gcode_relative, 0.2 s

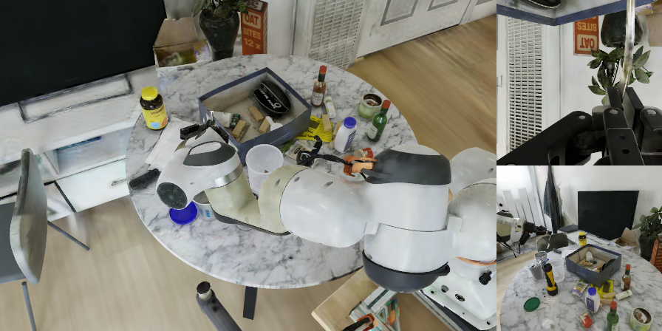R 646 269 293, 63 -69 -36, 74 67 1, 9. Camera -15 657 1091, 48 -38 -79, -62 -79 0

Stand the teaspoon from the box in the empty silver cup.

G91 G1 X-9.5 Y17.1 Z-5.7 A0.0 B-0.1 C0.2 S0.0
